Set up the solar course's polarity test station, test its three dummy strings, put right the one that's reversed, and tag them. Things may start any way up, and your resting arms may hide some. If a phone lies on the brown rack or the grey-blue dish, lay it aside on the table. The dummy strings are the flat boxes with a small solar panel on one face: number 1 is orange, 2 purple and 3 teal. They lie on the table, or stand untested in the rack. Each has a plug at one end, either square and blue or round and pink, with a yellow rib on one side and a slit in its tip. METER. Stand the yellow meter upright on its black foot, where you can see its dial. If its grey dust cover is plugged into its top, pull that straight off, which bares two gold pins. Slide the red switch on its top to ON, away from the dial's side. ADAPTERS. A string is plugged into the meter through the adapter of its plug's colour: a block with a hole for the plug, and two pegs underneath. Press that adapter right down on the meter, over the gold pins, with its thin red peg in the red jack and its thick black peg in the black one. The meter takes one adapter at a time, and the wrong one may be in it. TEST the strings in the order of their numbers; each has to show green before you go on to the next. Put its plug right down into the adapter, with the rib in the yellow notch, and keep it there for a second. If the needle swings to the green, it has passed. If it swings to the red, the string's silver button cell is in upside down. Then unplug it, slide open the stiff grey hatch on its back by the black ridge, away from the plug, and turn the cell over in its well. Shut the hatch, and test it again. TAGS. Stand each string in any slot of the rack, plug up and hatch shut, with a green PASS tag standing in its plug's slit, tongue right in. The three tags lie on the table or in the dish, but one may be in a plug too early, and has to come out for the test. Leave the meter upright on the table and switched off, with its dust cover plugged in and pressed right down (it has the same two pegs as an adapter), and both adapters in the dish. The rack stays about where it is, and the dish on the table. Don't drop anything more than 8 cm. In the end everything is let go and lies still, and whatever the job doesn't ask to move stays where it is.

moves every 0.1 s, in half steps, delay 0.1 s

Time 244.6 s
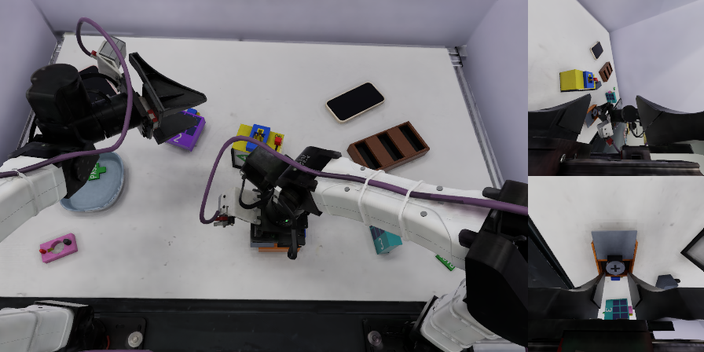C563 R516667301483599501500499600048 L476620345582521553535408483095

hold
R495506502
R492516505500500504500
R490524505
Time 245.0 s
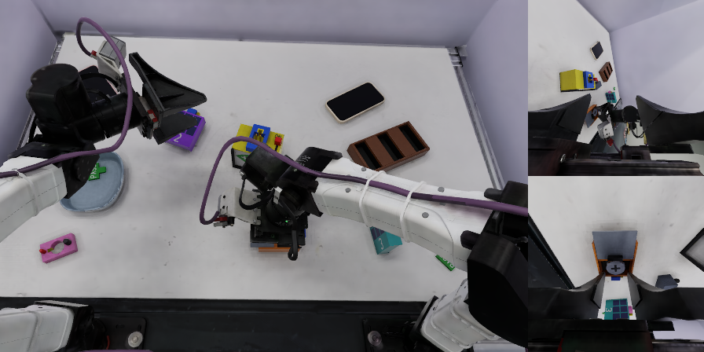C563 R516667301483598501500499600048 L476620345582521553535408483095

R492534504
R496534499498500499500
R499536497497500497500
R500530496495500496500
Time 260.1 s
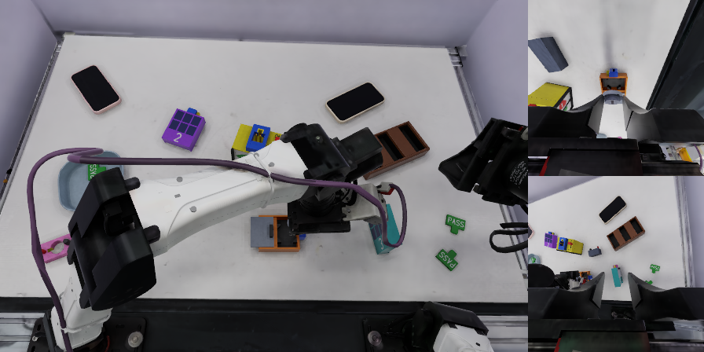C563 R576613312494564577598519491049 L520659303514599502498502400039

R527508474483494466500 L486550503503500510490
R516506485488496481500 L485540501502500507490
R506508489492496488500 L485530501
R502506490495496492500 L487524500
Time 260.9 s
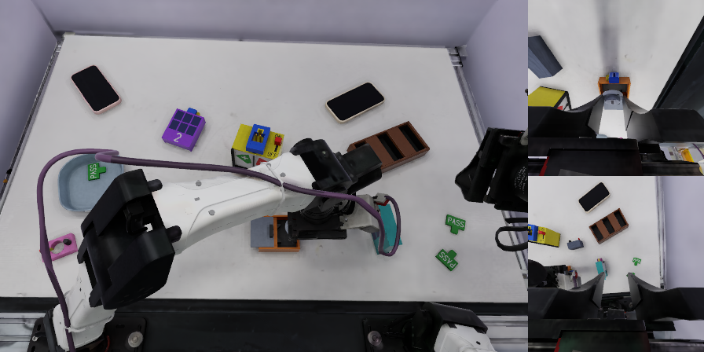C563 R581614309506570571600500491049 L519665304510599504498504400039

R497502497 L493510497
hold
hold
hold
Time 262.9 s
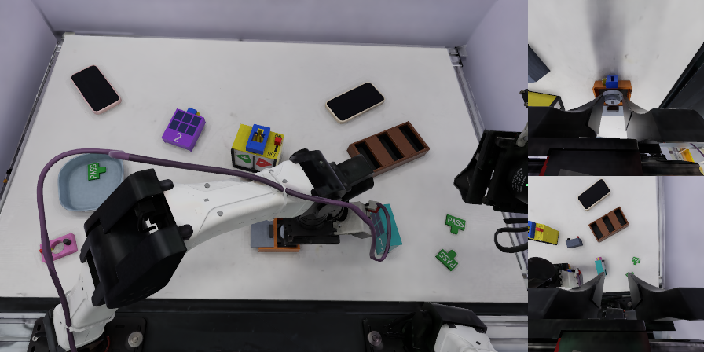C563 R581615308506571570600499492049 L518671303507600503498504400039

L497502501
L495504502
L489504502498498499490
L485504501
L489498502
L492494504
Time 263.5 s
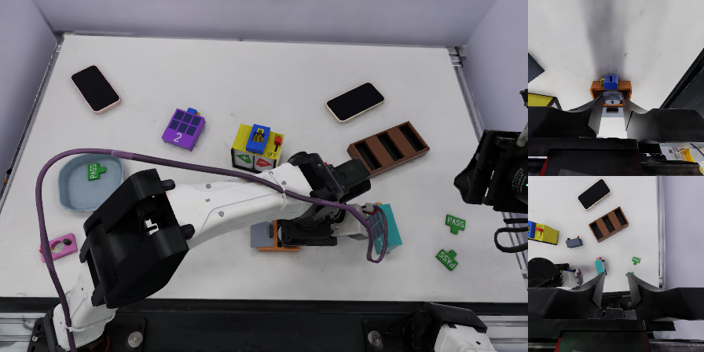C563 R581615308506571570600499492049 L516674303506600503498503400039

L495488502
L500482504
L500482504
L500482504
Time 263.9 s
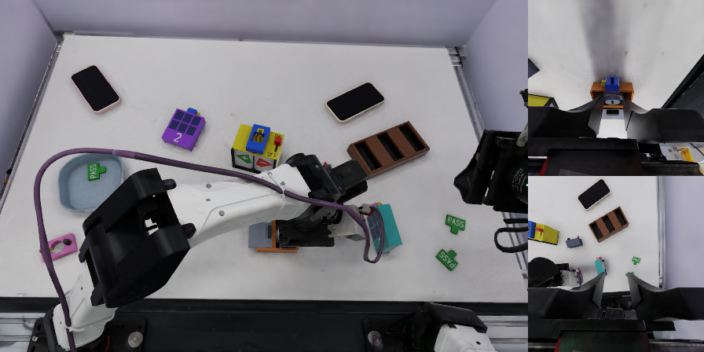C563 R581615308506571570600499492049 L515675303505600503498503400039

L501482503
L501484503
L502484501
L503486499
L501492498
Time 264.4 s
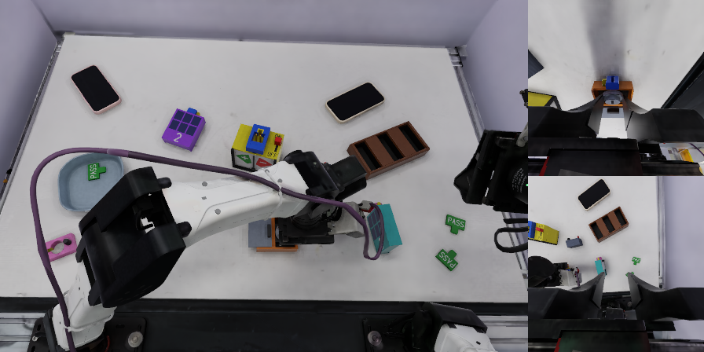C563 R581615308506571570600499492049 L515673303507600503499503400039

hold
L499504497
L499504497
L499504497
L499504497
L499504497
L498504499
L498504499
L498504499
L499504497
L498506499
L498508499
L496510500
L496514500
L494516500
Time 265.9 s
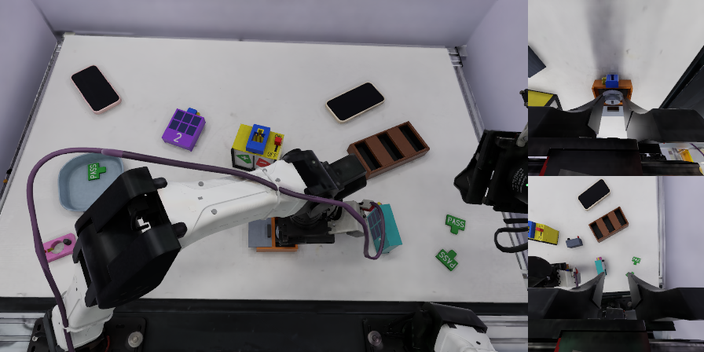C563 R581615308506571570600499492049 L515672303507600503499503400039

L495514502
L497510503
L500504504
L504500506
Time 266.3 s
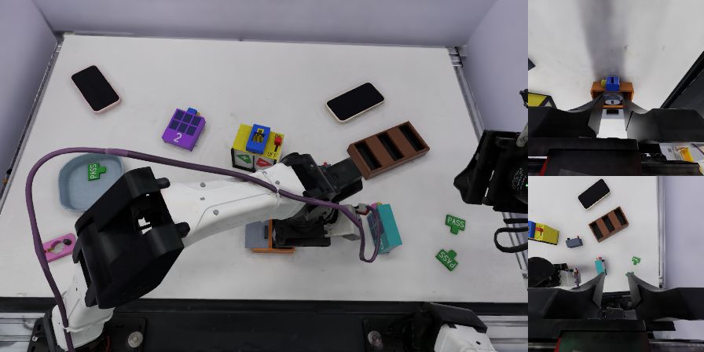C563 R581615308506571570600499492049 L513674302506600502499502400039

L506498507
L506498507
L504498506
L506498507
L506498507
L504498506
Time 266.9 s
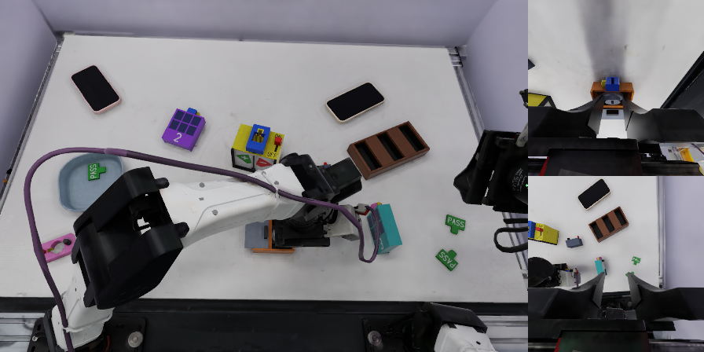C563 R581615308506571570600499492049 L513675302506600502499502400039

L504498506
L504498506
L504498506
L503500503
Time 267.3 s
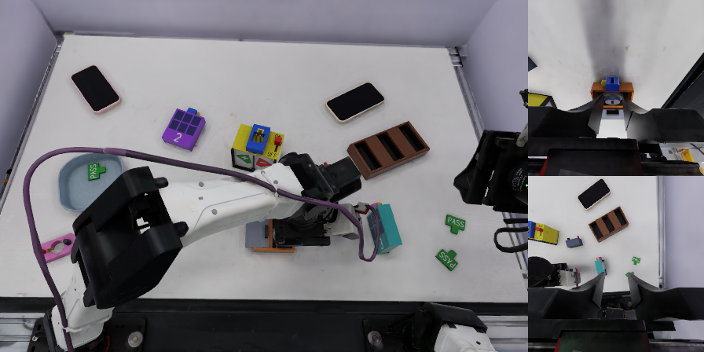C563 R581615308506571570600499492049 L514675303507600502499502400039

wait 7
L502500501500500500514
L502500501500500500510
L502500501500500500509
L496500499
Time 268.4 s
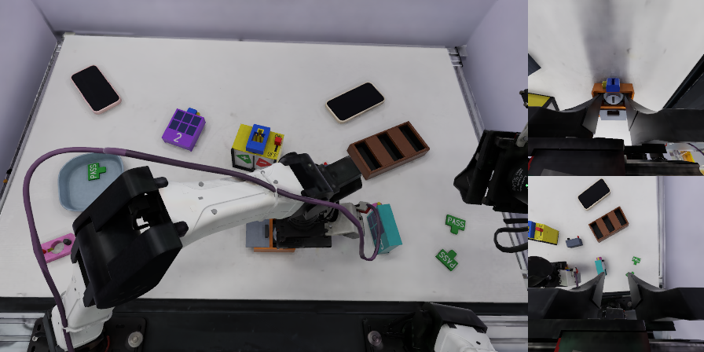C563 R581615308506571570600499492049 L515675303509600503499503400049

L493500497
L493500497
L493500495
L493500495
L489500494498498506500
L486500493497498507500
L482482491497498507500
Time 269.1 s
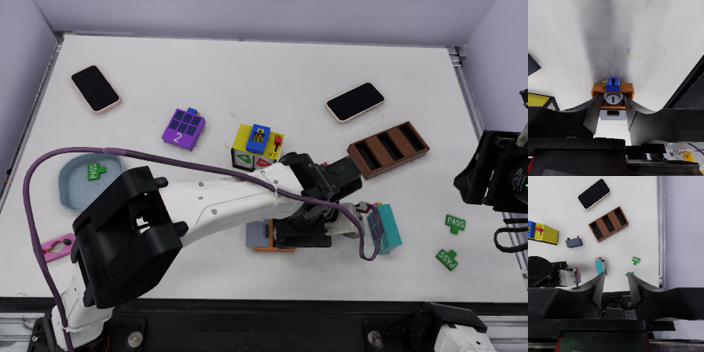C563 R581615308506571570600499492049 L514675303508600503499503400048

L480464490495500509500
L494438493497500501500
L509416499498502493500
L509410505501504468500
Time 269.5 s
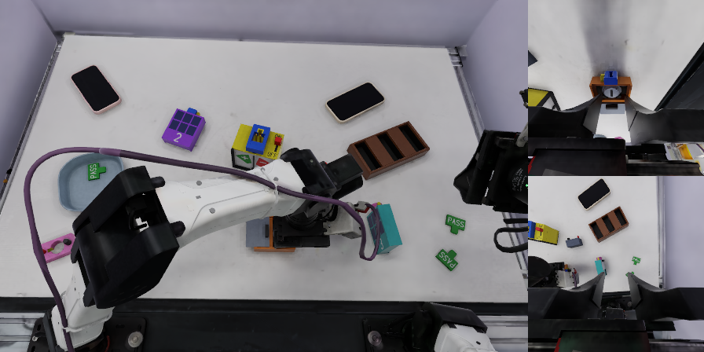C563 R581615308506571570600499492049 L513671303505600501499501400048

L502408511505506446500
L472430507503506439494
L464454506505506440494
L471492498503504456500
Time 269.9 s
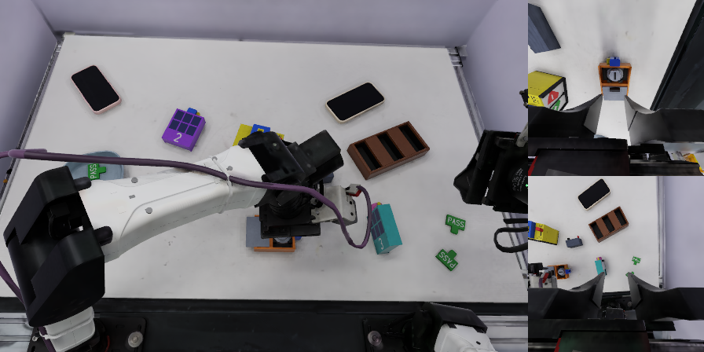C563 R581615308506571570600499492049 L508659304523597504500504400045

L480524490499504474500
L502528490497506486500
L512520492497506490500
L518506496498504489500
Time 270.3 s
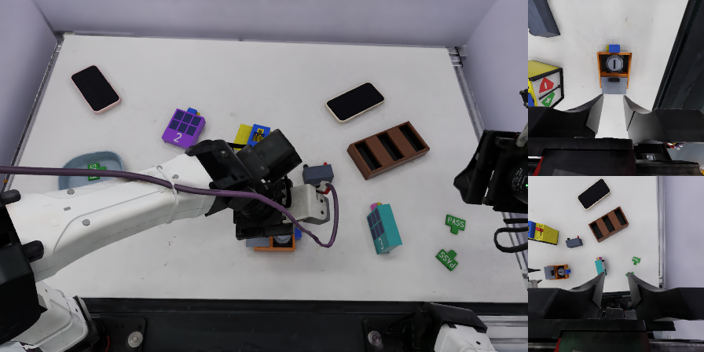C563 R581615308506571570600499492049 L502660303532595504500505400042

L516504497497504490500
L513506494496504492500
L511506493498502493500
L508506495
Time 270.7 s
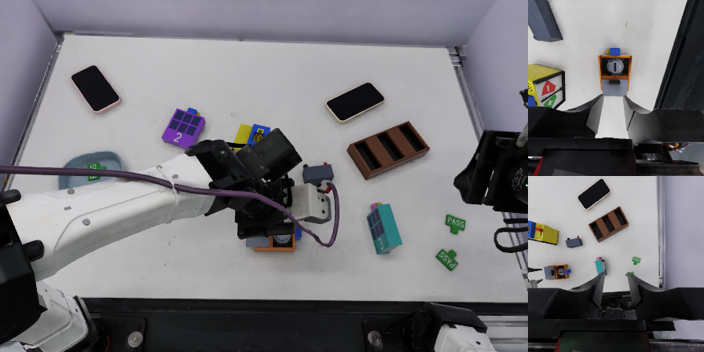C563 R581615308506571570600499492049 L503660304535594504499505400042

L506504496
L505498498
L505496498
hold
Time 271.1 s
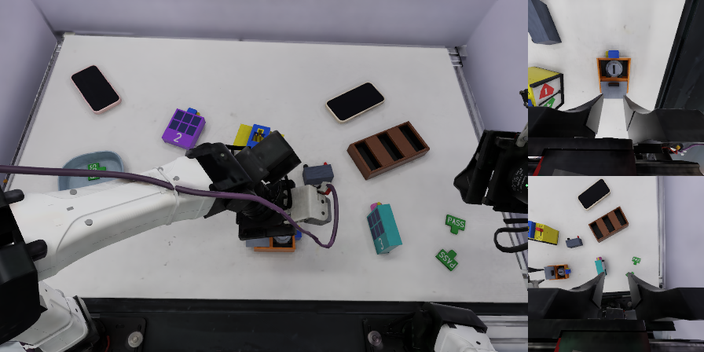C563 R581615308506571570600499492049 L504661303537593504499504400042

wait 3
L506510502
L513522505501500498500
L516536504
L516548502498500499500
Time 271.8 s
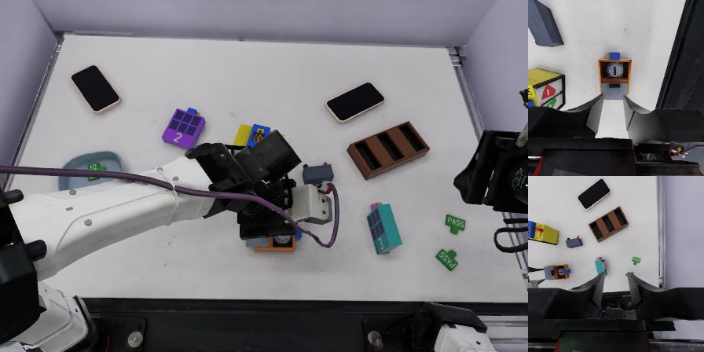C563 R581615308506571570600499492049 L505661304538592505499505400042

L513552499
L511552498496500505500
L508548495495500507500
L505544493495500507500
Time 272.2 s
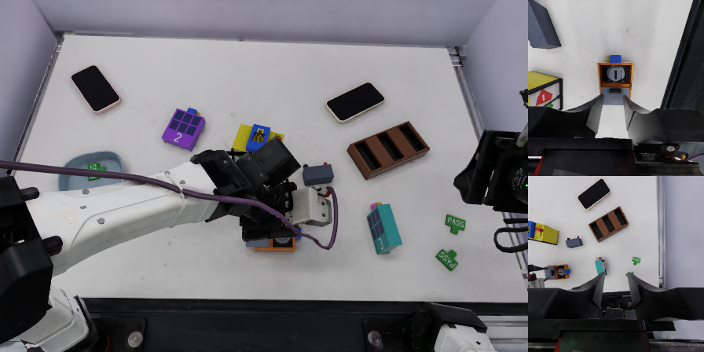C563 R581615308506571570600499492049 L506665304539592505499506400042

L502536494495500507500
L500532496495500507500
L501526498496500505500
L501524498496500505500
